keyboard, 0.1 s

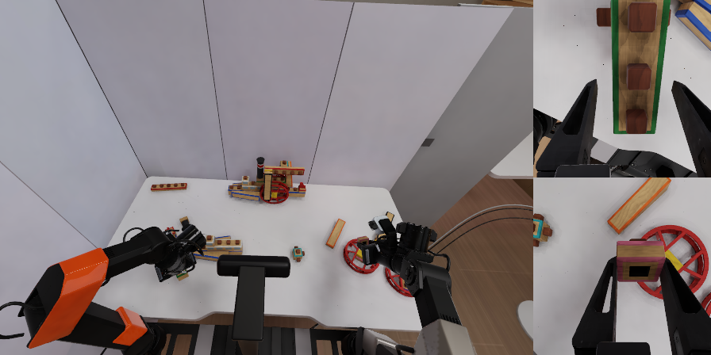R 326 626 329, -16 71 69, 97 0 23, 31. L -251 722 284, -12 96 24, 85 -2 52, 58. Camera 808, 3 72 70, 100 -4 0

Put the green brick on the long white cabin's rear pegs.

R> x31 L> f3 w1 x3
